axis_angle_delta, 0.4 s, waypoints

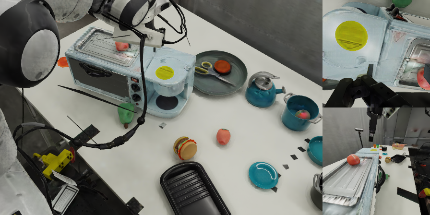R 564 214 290, 16 19 -97, -57 82 7, 77. Camera 29 -393 982, 45 44 -78, 70 -72 0

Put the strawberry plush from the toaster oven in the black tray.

position: 1.7 7.5 -0.9; rotation: -0.39 0.47 -0.79 15.8
